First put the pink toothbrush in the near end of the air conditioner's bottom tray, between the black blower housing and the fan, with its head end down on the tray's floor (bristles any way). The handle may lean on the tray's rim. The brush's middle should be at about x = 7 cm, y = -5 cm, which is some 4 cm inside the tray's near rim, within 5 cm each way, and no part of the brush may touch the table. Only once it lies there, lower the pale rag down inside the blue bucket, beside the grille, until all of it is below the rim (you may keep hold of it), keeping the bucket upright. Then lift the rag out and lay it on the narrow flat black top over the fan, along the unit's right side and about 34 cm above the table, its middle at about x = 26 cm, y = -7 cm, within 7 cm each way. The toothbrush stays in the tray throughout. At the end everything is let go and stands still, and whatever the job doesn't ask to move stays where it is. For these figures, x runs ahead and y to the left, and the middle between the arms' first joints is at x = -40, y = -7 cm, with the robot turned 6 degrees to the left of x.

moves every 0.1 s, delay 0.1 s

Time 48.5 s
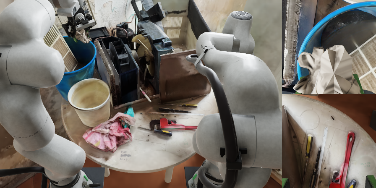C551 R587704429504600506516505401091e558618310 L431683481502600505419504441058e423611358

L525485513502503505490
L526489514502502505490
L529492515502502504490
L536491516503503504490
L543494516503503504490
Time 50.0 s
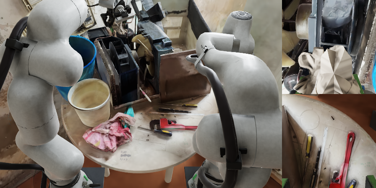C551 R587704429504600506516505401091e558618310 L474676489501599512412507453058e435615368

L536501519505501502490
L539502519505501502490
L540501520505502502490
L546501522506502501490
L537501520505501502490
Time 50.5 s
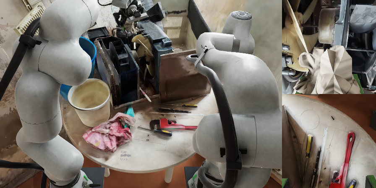C551 R587704429504600506516505401091e558618310 L488676492502599514410508456057e440618372

L539502520505501502490
L541502521505501502490
L545502521505502502490
L546506521505502502490
L543510520505501502490
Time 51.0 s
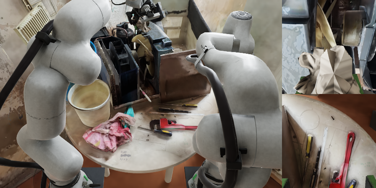C551 R587704429504600506516505401091e558618310 L502677495503599517409510460057e446622377

L537511519504501502490
L526508517504500502490
L519509516504499502490
L515510515504499502490
L514511513504499502490
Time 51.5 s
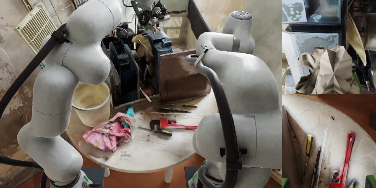C551 R587704429504600506516505401091e558618310 L513681498504598518408510462057e451627382

L513510512504499502490
L512508512504499502490
L510507511504500502490
L508508511504500502490
L507509511504499502490
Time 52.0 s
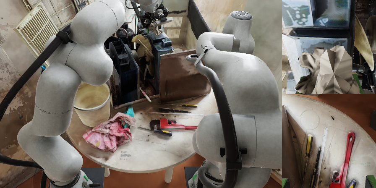C551 R587704429504600506516505401091e558618310 L515684499503598517408510461057e453629384

L507510511505499502490
L507509510505499501490
L506506509504500501490
L505504507504500502490
L504503506504500502490
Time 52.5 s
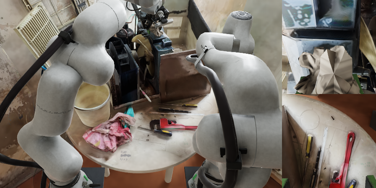C551 R587704429504600506516505401091e558618310 L516686500503598517408510461057e454630385

L504502506504500502490
L504502507504500502490
L504503505503499501490
L503503504
L501502502
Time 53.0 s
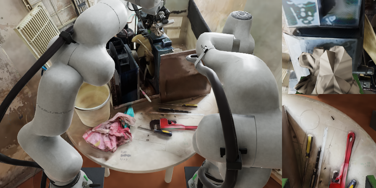C551 R587704429504600506516505401091e558618310 L517687502502598520408510461057e454630385

L500502501
hold
hold
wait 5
L499500500500500500534
L499500500500500500534
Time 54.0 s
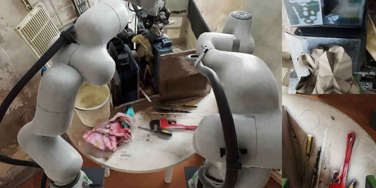C551 R587704429504600506516505401091e558618310 L517687502502598521408510461057e454630385

L499500500500500500534
L499499500500500500526
L500498500500500500517
L500497500500500500507
L500497500
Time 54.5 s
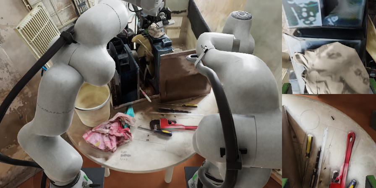C551 R587704429504600506516505401091e558618310 L517688502502598521408510461091e454630385

L500497500
L500497500
L500497500
L499498500
hold
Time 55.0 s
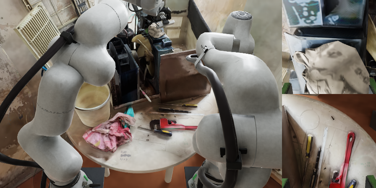C551 R587704429504600506516505401091e558618310 L517687502502598521408510461091e454630385

hold
L500487496501500501500
L502474493503500502500
L505464484504500502500
L507459475504500503500
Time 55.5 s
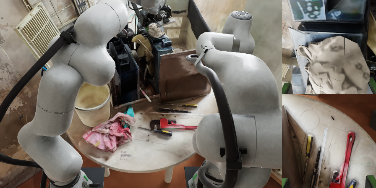C551 R587704429504600506516505401091e558618310 L518683502502597524408511461091e454630384

L509461464503499503500
L510464458503499503500
L508475460501499503500
L504486464
L501494471499499502500
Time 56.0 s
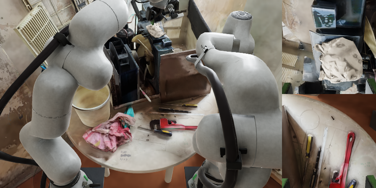C551 R587704429504600506516505401091e558618310 L524668493500595530408512462091e454625377

L499499476
L498501479499500502500
L498501481
L498500481
L499499482
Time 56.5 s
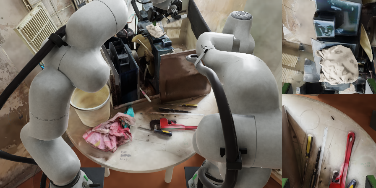C551 R587704429504600506516505401091e558618310 L525666487499595531408512461091e453623374

L499499482500500502500
L498500484
L497502486
L497503488
L496504490
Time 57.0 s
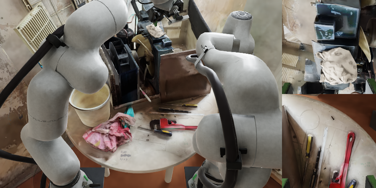C551 R587704429504600506516505401091e558618310 L526665485499595532408511461091e452621372

L496504491
L497503491
L497502492
L498501494
L498501496
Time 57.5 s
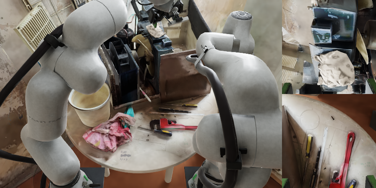C551 R587704429504600506516505401091e558618310 L526665483498595531408510462091e452621371

hold
hold
hold
L501500502
L501500502
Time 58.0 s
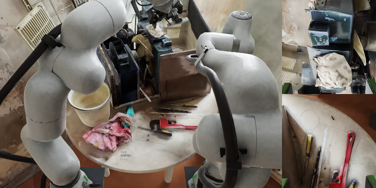C551 R587704429504600506516505401091e558618310 L525666482497595531408510461091e451620370

L501499502
L501499502
L501500502
L501500502
L501499502
L501500502
L501500502
L501499502
L501499502
L501500502
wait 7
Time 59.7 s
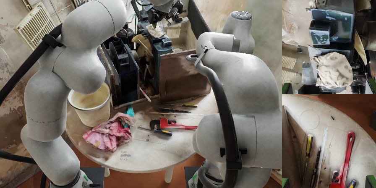C551 R587704429504600506516505401091e558618310 L525666482498595531408510461091e451620371

hold
hold
hold
hold
hold
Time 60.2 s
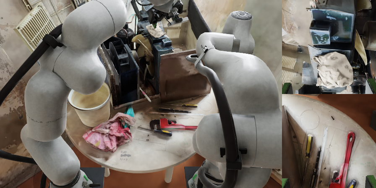C551 R587704429504600506516505401091e558618310 L525666483498595531408510461091e451620371

hold
hold
hold
hold
hold
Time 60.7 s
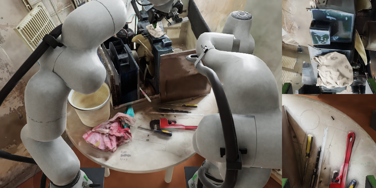C551 R587704429504600506516505401091e558618310 L525666483498595531408510461091e451620371

done
